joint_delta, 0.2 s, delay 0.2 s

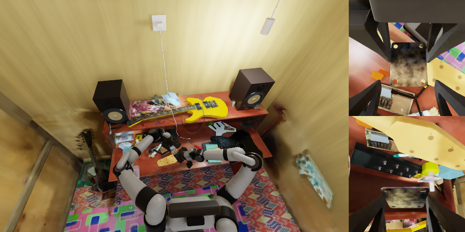R joints 44 152 78 -140 -41 -10 -25, 400 27 227, 50 45 -74, -67 74 0, 50. L joints -64 39 -60 -89 7 -12 -86, 432 55 250, -31 -30 -90, -68 73 -1, 65. Camera -57 76 1228, 64 -4 -77, -6 -100 0

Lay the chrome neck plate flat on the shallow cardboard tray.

R500500500500500500500457 L495496474506500496525501
